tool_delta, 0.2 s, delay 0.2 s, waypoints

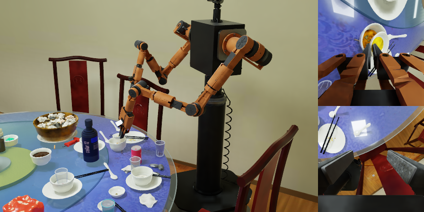R -175 706 2146, -24 96 -11, -36 1 93, 72. L -208 807 1732, -25 89 38, -51 -46 73, 5. Camera 909, 0 34 94, 100 0 0

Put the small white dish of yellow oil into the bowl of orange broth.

R500499500500500500500 L508498517508500500495
